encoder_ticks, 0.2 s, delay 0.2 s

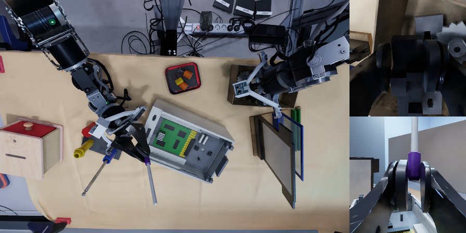R joints 16 22 -34 64 19 28 59, 366 -75 201, 53 63 56, 77 -64 -1, 11. L joints -29 -68 72 121 -20 -9 50, 247 213 58, 43 -16 -89, -89 -23 -39, 29. Camera 148 1 553, 32 -1 -95, -1 100 -2
2232,2300,1659,2779,2260,2365,2724,11,1713,1275,2863,3422,1816,1942,2612,29

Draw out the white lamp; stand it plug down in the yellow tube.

2234,2302,1657,2780,2260,2364,2724,0,1744,1283,2837,3411,1827,1934,2604,0
